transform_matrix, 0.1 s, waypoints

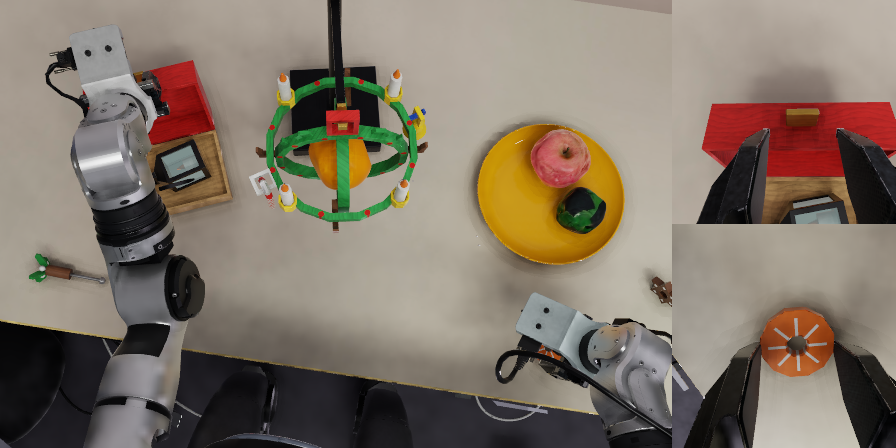R 227 -277 15, 6 17 -98, 95 -32 0, 40. L 419 281 146, 64 31 -70, 44 -90 -1, 37. Camera 136 -17 828, 23 5 -97, 19 -98 0
right matrix: 0.314 0.948 0.060 0.227 0.932 -0.319 0.173 -0.277 0.183 0.002 -0.983 0.015; gripper: 0.040
left matrix: 0.634 0.435 0.639 0.419 0.302 -0.900 0.314 0.281 0.712 -0.006 -0.703 0.146; gripper: 0.037

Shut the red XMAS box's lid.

right matrix: 0.318 0.947 0.055 0.227 0.930 -0.322 0.176 -0.277 0.184 -0.004 -0.983 0.015; gripper: 0.000
left matrix: 0.636 0.438 0.636 0.431 0.300 -0.899 0.319 0.285 0.711 -0.012 -0.703 0.130; gripper: 0.036
